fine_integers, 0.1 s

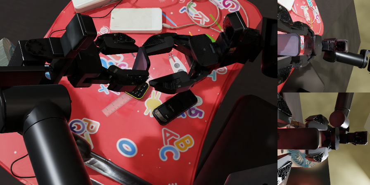R 331 -38 145, 63 76 17, 77 -64 1, 64. L 337 -30 186, -56 -67 -50, -77 64 0, 50. Camera 126 324 985, 20 -33 -92, -85 -52 0
33071,-3763,14456,-15310,-7308,-18215,6350,33749,-2953,18581,9035,-19350,5252,5000

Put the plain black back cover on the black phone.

33544,-3221,14667,-15287,-7269,-18245,6434,33734,-2948,18574,9042,-19350,5254,3926
